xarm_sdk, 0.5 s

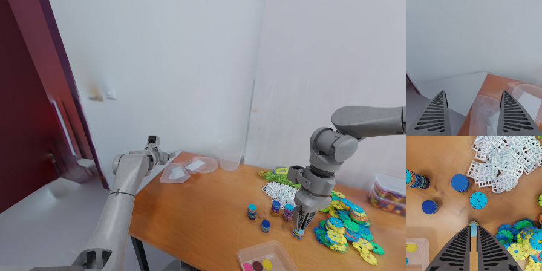R 143 -320 42, 0 0 -100, 25 -97 0, 13. L 509 233 116, 88 1 -47, 1 -100 -1, 119. Base. Camera -240 25 584, 90 -1 -43, -1 -100 0
right.set_servo_cartesian([143.0, -320.1, 42.5, 179.9, 0.0, 14.7])
right.set_gripper_position(93)
left.set_servo_cartesian([508.5, 233.0, 116.4, -179.2, -62.1, -0.2])
left.set_gripper_position(841)
base.move(0.0, 0.0, 0.0)

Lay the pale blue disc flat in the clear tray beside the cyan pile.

right.set_servo_cartesian([144.0, -321.3, 42.3, 179.7, -0.1, 14.6])
right.set_gripper_position(100)
left.set_servo_cartesian([508.5, 233.0, 116.3, -179.2, -62.2, -0.2])
base.move(-0.1, 0.0, 0.0)
